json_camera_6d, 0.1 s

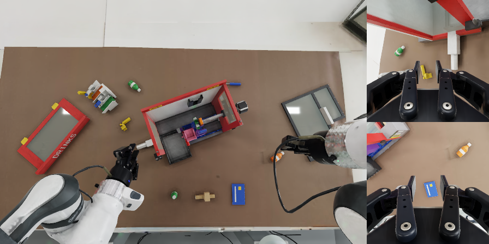R 304 75 570, -11 15 98, 96 26 7, 40. L -179 100 726, 13 -56 82, 24 82 52, 29. Camera 890, 2 -14 -99
{"right": {"position": [0.304, 0.075, 0.570], "rotation": [0.248, -0.953, 0.173, 0.962, 0.263, 0.067], "gripper": 0.040}, "left": {"position": [-0.179, 0.100, 0.726], "rotation": [0.962, -0.134, -0.239, 0.244, 0.819, 0.519], "gripper": 0.029}}

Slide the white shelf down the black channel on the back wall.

{"right": {"position": [0.355, 0.074, 0.556], "rotation": [-0.004, -0.988, 0.156, 0.999, 0.002, 0.039], "gripper": 0.039}, "left": {"position": [-0.224, 0.040, 0.745], "rotation": [0.912, -0.275, -0.304, 0.381, 0.844, 0.379], "gripper": 0.034}}
